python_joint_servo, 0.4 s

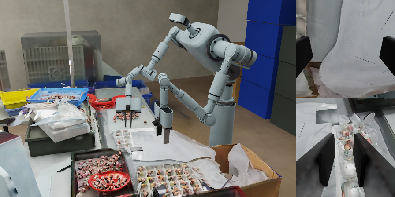R joints -4 101 -148 58 -135 47 -25, 576 166 115, 23 68 -70, 95 -32 1, 23. L joints -156 -89 102 -113 -7 132 -17, 456 407 134, 1 -1 -100, 1 -100 1, 88. Camera 999 1680 857, -32 -88 -34, -94 34 0
right.servo_j([-0.068, 1.754, -2.581, 1.010, -2.347, 0.813, -0.436])
right.gripper.move(0.023)
left.servo_j([-2.724, -1.554, 1.784, -1.973, -0.128, 2.297, -0.290])
left.gripper.move(0.088)

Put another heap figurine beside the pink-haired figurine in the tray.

right.servo_j([-0.066, 1.746, -2.566, 1.016, -2.349, 0.851, -0.447])
